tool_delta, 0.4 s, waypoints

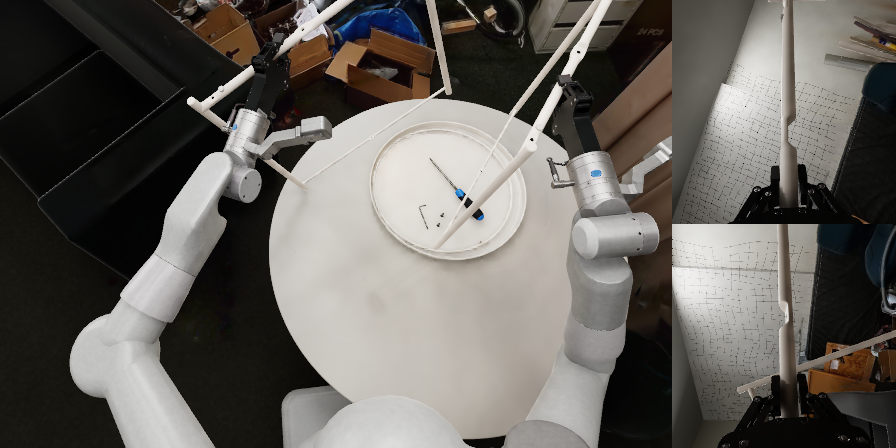R 363 546 470, -7 -2 100, 8 100 3, 16. L -95 569 585, 33 -32 89, 37 91 19, 17. Camera 1113, 0 92 39, 100 0 0

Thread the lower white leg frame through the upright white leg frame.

R451486477505488504484 L491513493502499497483
